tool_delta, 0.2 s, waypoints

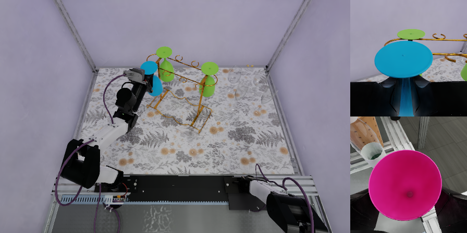R 410 771 -298, 90 28 -34, -36 3 -93, 78. L -114 626 590, 36 -26 90, 93 0 -37, 11. Camera 940, -1 86 50, 100 1 0

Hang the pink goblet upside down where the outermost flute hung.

R500500500500500500484 L501501502500502500489
